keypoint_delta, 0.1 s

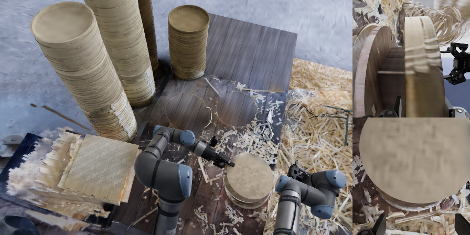R 517 1313 422, -37 91 20, 48 0 88, 88. L 298 1384 549, 86 9 -51, 8 -100 -4, 53. Camera 1502, 0 85 53, 100 0 0

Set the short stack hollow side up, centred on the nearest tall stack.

L493455504497541501504461497
